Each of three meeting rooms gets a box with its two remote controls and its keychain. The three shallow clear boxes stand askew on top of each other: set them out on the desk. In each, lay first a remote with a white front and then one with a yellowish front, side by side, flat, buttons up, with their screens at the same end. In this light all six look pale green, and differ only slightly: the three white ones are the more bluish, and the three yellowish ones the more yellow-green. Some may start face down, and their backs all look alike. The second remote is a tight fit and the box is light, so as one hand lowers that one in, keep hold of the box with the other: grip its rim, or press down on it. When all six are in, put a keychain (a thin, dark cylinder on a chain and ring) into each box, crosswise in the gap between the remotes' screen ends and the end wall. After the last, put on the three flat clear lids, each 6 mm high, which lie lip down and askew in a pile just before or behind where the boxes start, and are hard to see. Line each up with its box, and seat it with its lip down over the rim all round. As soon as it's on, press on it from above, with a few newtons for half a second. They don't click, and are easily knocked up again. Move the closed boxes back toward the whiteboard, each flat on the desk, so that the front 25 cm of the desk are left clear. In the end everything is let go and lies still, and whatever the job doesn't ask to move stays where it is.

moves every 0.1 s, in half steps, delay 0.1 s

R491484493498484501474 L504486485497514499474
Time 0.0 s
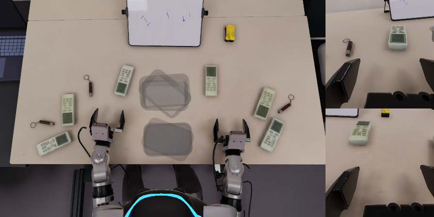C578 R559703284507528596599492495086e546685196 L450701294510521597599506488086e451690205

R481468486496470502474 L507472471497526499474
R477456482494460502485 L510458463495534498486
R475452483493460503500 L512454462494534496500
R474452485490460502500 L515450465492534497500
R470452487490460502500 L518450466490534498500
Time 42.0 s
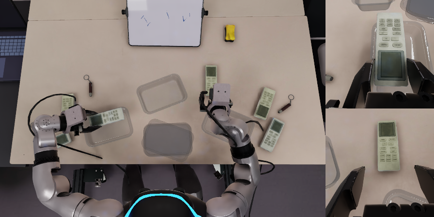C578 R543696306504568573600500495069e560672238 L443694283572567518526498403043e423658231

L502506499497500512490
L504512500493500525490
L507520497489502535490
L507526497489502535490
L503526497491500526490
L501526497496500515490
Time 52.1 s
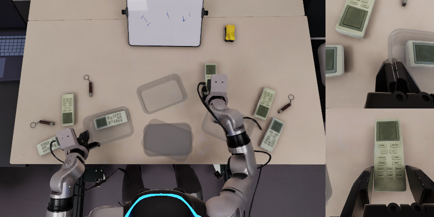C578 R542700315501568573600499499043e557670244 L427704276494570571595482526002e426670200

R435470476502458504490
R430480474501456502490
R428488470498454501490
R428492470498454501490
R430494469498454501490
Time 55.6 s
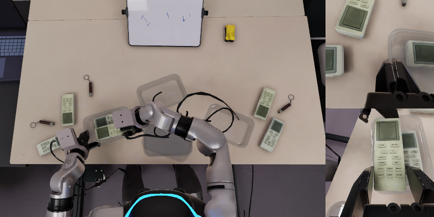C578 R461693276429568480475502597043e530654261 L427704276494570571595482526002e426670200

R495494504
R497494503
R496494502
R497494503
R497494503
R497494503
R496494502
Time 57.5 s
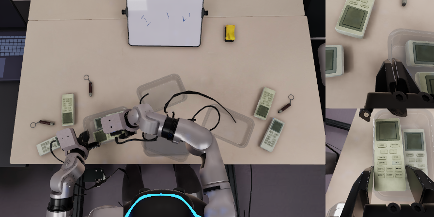C578 R458696274441579482471501596043e522651261 L427704276494570571595482526002e426670200

R506522504
R504522505
R505520507
R504520505
R506522504
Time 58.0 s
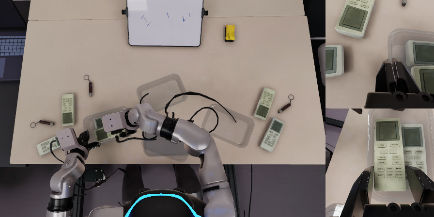C578 R458699276441579483472500596043e521652261 L427704276494570571595482526002e426670200

R505520502
R505516502
R504512500
R506512498
R506510498
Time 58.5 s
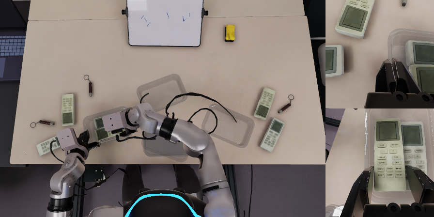C578 R458701276441579483472500596043e520653260 L427704276494570571595482526002e426670200

R506510498
R506508498
R504504498
hold
hold
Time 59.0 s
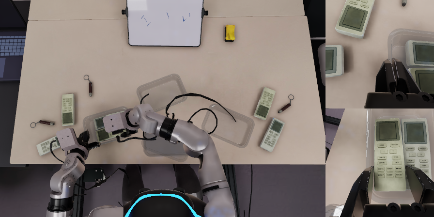C578 R458702276442580483472501596043e521653260 L427704276494570571595482526002e426670200

hold
R501500502500500500514
R500500500500500500511
R501500502500500500509
hold
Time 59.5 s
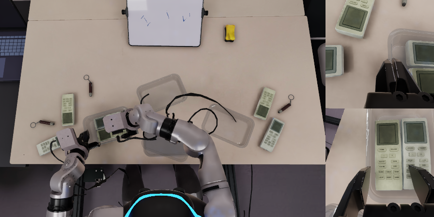C578 R458702276442580483472500596053e521653260 L427704276494570571595482526002e426670200

hold
hold
R500486500
R500470500
R497458499
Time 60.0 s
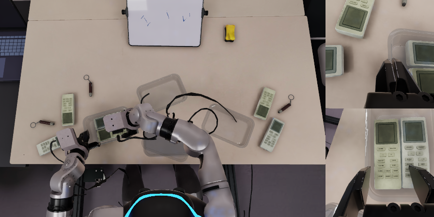C578 R459701277443581484472500596053e521653260 L427704276494570571595482526002e426670200

R493452494
R495468493
R498482494
R496492495
R497494497
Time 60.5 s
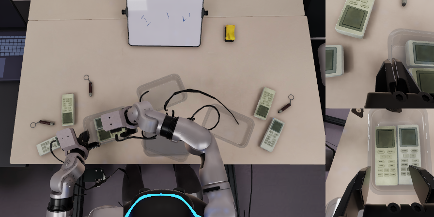C578 R459695277443581484472500596053e521649261 L427704276494570571595482526002e426670200

R495494498
R495494498
R497494499
R497496499
hold
hold
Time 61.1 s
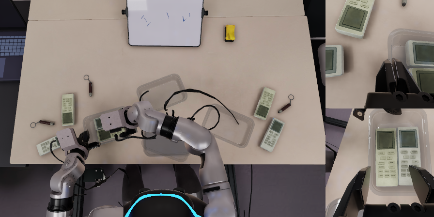C578 R458694276443580483472500596053e521649261 L427704276494570571595482526002e426670200

hold
hold
R500500500500500500517 L500500500500500500514
R500500500500500500517 L500500500500500500513
R500500500500500500509 L500498500500500500509
L498490505
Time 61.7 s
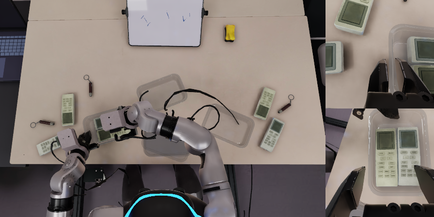C578 R458694276443580483472500596068e521649261 L427705275494572570595483526014e426670200

L498490505
L498492505
R517502499500510500500 L500476504
R537504499499518503500 L500460504
R551504493499524503500 L501450502
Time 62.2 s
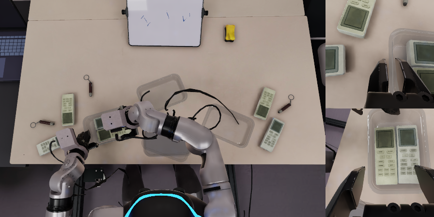C578 R460694277442580485476500597069e524650261 L427703276493570571595483526014e426669200

R554504490500526504500 L502452499
R562502486500530504500 L501468497
R571502487501536506500 L501484497
R550498489500526504500 L501496497
R552496490502526506500
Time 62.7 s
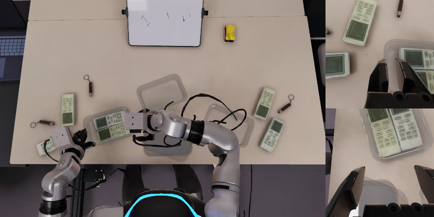C578 R475697276439579500501501600069e540655260 L427695276493570571595482526014e424666201

R560498493504530505500
R554500494502526504500
R551496491502526506500 Le505512502
R562498493502532506500 Le506514504
R555500491502526504500
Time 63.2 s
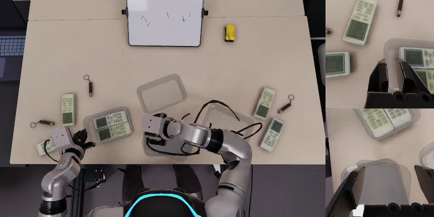C578 R487697275438577514523500597069e551661253 L427695275494571571595482526014e424666201

R551494493503526503500
R565498494503532503500
R555502491501526502500
R556496493503526503500
R564498492503532503500e552488445
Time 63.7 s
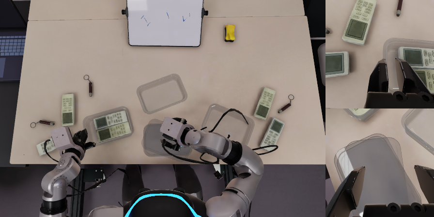C578 R500697274441576529544500590069e561666243 L427695275494571570595482526014e424667201

R554502490501526502500e547484453
R548496490502526506500
R555498487501532508500 Le506512504
R550502489502526504500 Le506512504
R547494493503528503500
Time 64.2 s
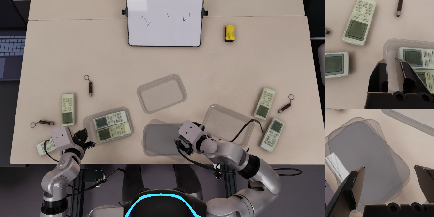C578 R515698273449575543564499577069e570664231 L427695276494570571595482526014e425668202

R560496492503534503500
R581500485501542502500
R580494487503544503500
R577490491505544502500
R578492490505544502500
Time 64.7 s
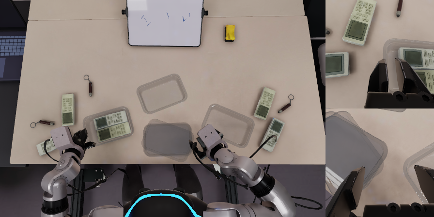C578 R530698270463574556584500555069e575660216 L427695276494571571595482526014e425669202

R578490490506544499500
R580490489506544499500
R580492487504544500500 Le506512504
R581494485504544500500 Le506512504
R583496479504544498500
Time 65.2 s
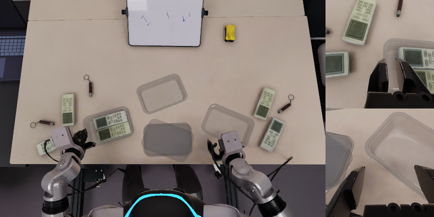C578 R547697267484572568597500523069e574658201 L427695276494570571595482526014e425669202

R586498476501546497500
R586498476503544497500
R584498472502544499500
R585500470501546497500
R587500469501546497500
